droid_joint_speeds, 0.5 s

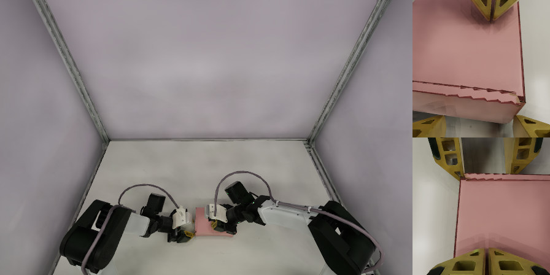R joints 39 101 54 -14 -30 -45, 250 2 53, 1 66 -75, 100 0 1, 0. L joints -17 102 31 13 54 51, 251 90 20, 6 -86 -51, -100 -9 4, 45. Camera -73 42 861, 70 -2 -71, -1 -100 1

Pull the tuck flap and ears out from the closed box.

[0.00, 0.00, 0.00, 0.00, 0.00, 0.00, 1.00, 0.01, 0.01, 0.01, -0.01, 0.00, 0.01, 0.51]
